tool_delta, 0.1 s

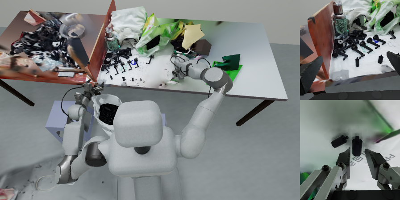R 200 1117 853, -2 92 40, -94 12 -31, 28. L -397 960 688, 21 24 95, 98 0 -22, 100. Camera 1136, -2 88 48, 100 2 0

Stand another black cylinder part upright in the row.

R505498507500500500501
